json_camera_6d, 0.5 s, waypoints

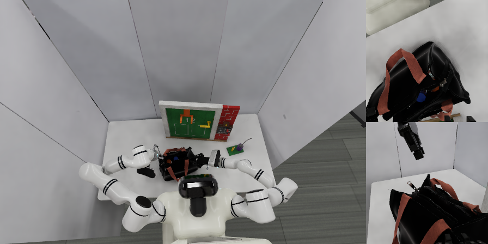R 62 234 1230, -82 3 57, 29 -84 45, 19. L -132 196 1154, 14 18 97, -93 -30 19, 26. Camera 1371, -2 -49 -87
{"right": {"position": [0.062, 0.234, 1.230], "rotation": [-0.500, -0.536, -0.681, 0.286, -0.844, 0.455], "gripper": 0.019}, "left": {"position": [-0.132, 0.196, 1.154], "rotation": [-0.329, 0.936, -0.122, -0.933, -0.303, 0.194], "gripper": 0.026}}

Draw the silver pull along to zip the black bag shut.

{"right": {"position": [0.091, 0.248, 1.223], "rotation": [-0.498, -0.543, -0.676, 0.292, -0.839, 0.459], "gripper": 0.000}, "left": {"position": [-0.115, 0.198, 1.159], "rotation": [-0.335, 0.934, -0.122, -0.931, -0.308, 0.196], "gripper": 0.026}}
